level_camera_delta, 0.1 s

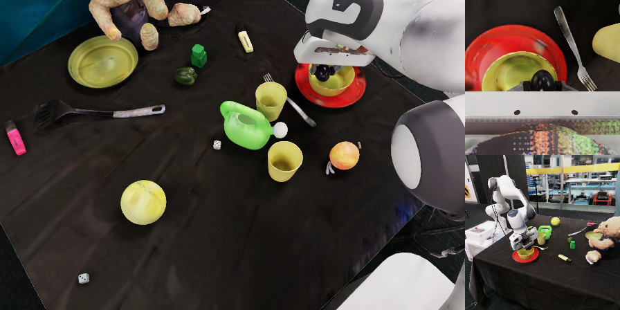R 237 692 598, -24 97 -7, -95 -25 -17, 38. Camera 761, 1 89 46, 100 -1 0

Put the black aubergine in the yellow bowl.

R502508504502501501495
